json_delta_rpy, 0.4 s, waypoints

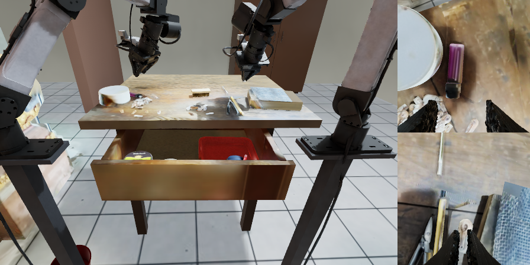R 315 -212 92, 49 3 -87, 11 -99 2, 10. L 366 170 97, 25 41 -88, 89 -46 4, 40. Camera -411 -3 286, 86 -6 -50, -5 -100 2

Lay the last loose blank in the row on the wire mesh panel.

{"right": {"position": {"x": 1.7, "y": -60.2, "z": 10.0}, "rotation": {"roll": 2.0, "pitch": -2.7, "yaw": 1.9}, "grip": 0.05}, "left": {"position": {"x": 0.1, "y": 2.0, "z": -20.0}, "rotation": {"roll": 4.4, "pitch": 1.2, "yaw": 1.6}}}
